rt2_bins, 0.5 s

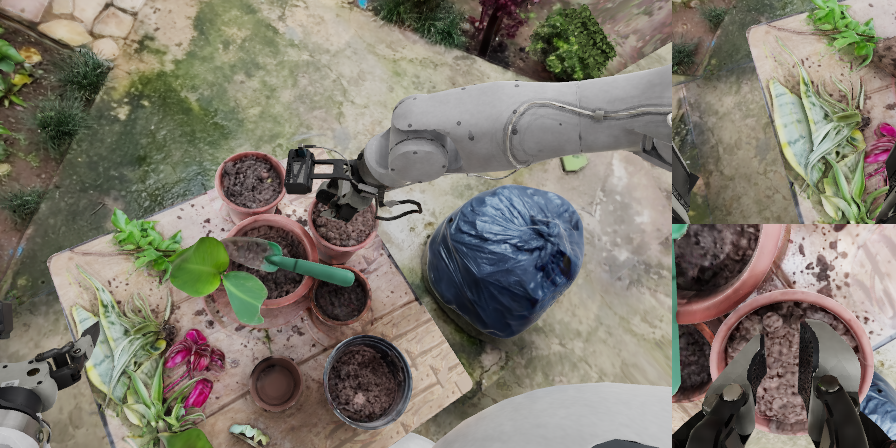R 493 -101 152, 20 33 -92, 84 -54 -2, 20. L 452 345 229, 79 -23 -58, -27 -96 1, 121. Camera 191 177 890, 32 -33 -89, -47 -87 15

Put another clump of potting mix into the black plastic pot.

0 138 125 125 126 127 126 211 128 128 128 128 128 128 0
